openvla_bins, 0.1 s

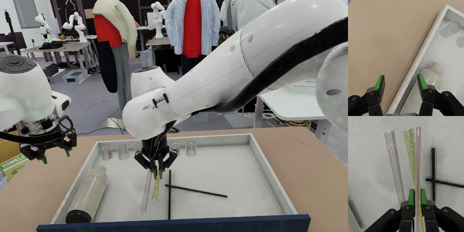R -50 186 739, 6 89 45, 100 -5 -4, 8. L -356 123 698, -14 66 74, 88 -27 40, 55. Camera 556, -7 -89 -45

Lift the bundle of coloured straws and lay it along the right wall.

116 131 129 128 128 128 1 128 128 128 128 128 128 171
